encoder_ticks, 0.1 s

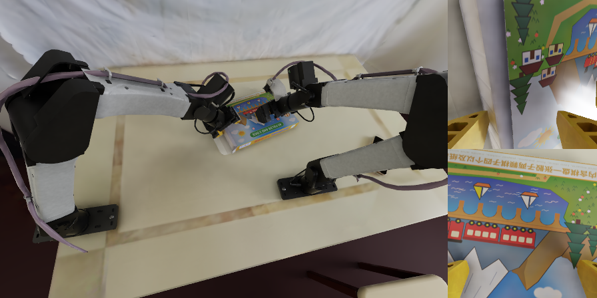R joints 6 79 34 -14 -8 -16, 305 -293 54, 49 20 -85, 41 -91 2, 94. L joints -59 125 87 -18 9 -78, 253 -120 44, 16 -54 -82, 23 -79 57, 58. Camera -86 0 567, 42 -15 -89, -17 -98 8
2111,2951,2437,1886,1953,1864,94,1374,3469,3033,1842,2147,1161,58

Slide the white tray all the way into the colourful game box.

2116,2956,2418,1879,1948,1859,94,1368,3466,3045,1836,2147,1158,58
